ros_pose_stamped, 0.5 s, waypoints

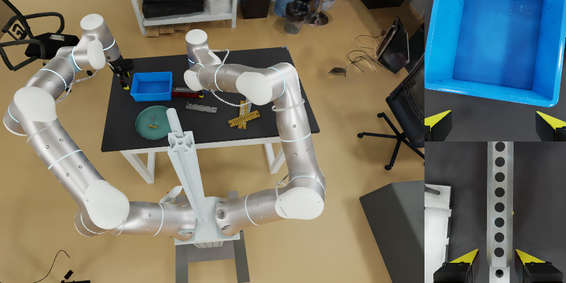R 706 -32 40, -1 0 -100, 98 -19 -1, 37. L 783 394 106, 4 -5 -100, -100 -5 -3, 85. Camera -173 -29 1036, 48 -3 -88, -9 -100 -2
right_pose: {position: {x: 0.7062, y: -0.0316, z: 0.0404}, orientation: {x: -0.771, y: -0.637, z: 0.003, w: 0.001}}
right_gripper: {position: 0.0367}
left_pose: {position: {x: 0.7827, y: 0.3937, z: 0.1060}, orientation: {x: 0.725, y: -0.688, z: 0.030, w: 0.005}}
left_gripper: {position: 0.0846}

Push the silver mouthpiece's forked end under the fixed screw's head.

right_pose: {position: {x: 0.7066, y: -0.0316, z: 0.0408}, orientation: {x: -0.771, y: -0.637, z: 0.003, w: 0.001}}
right_gripper: {position: 0.0384}
left_pose: {position: {x: 0.7906, y: 0.3935, z: 0.0809}, orientation: {x: 0.686, y: -0.727, z: -0.001, w: 0.002}}
